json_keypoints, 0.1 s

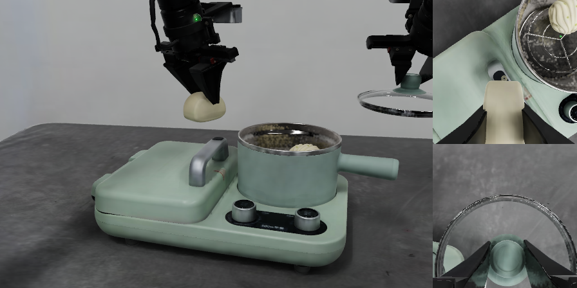R 414 -260 222, 63 8 -77, 13 -99 0, 30. L 332 50 197, 25 -22 -94, -64 -77 1, 25. Camera -332 -79 337, 94 16 -30, 17 -99 0
{"right": {"points": [338.1, -270.6, 315.0, 410.5, -235.7, 222.5, 417.1, -285.3, 222.5]}, "left": {"points": [302.0, 76.2, 310.0, 317.5, 32.8, 196.9, 346.6, 67.5, 196.6]}}

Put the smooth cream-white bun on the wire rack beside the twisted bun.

{"right": {"points": [338.2, -270.6, 315.0, 412.5, -250.6, 222.4, 415.1, -270.4, 222.4]}, "left": {"points": [302.4, 50.1, 315.5, 320.3, 11.2, 202.1, 343.3, 36.9, 202.1]}}
